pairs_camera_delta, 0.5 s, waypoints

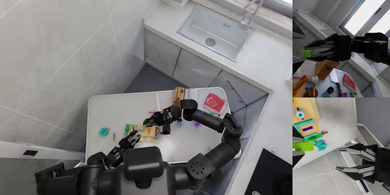R 0 173 1100, -84 38 39, -55 -64 -54, 16. L -57 229 1040, 64 -62 45, 41 77 48, 32. Camera 1373, 0 -35 -93

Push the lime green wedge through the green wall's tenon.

R: position x=-12 y=-6 z=-10 rotation rx=-4.5 ry=-4.8 rz=+7.5 grip=-16 | L: position x=+4 y=-4 z=+1 rotation rx=-1.5 ry=-8.0 rz=-4.1 grip=+1
